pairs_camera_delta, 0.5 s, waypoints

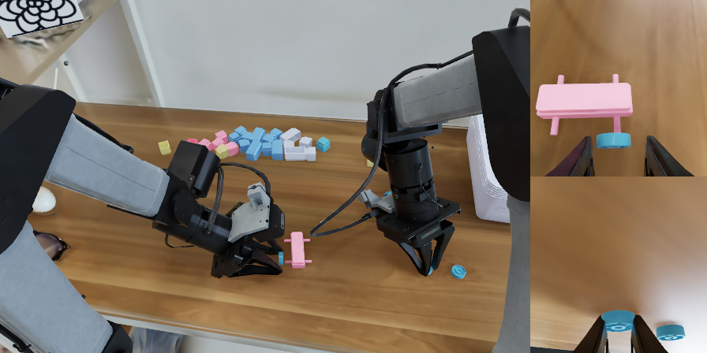R 241 131 598, 28 90 34, 87 -39 30, 17. L 13 128 622, 81 43 39, -4 71 -70, 34. Camera 554, -6 -69 -73

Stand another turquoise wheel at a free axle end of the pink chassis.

R: position x=-19 y=-23 z=-19 rotation rx=+13.1 ry=-13.6 rz=-1.4 grip=-5 | L: position x=-21 y=-14 z=-13 rotation rx=+0.0 ry=-4.9 rz=+0.1 grip=+1
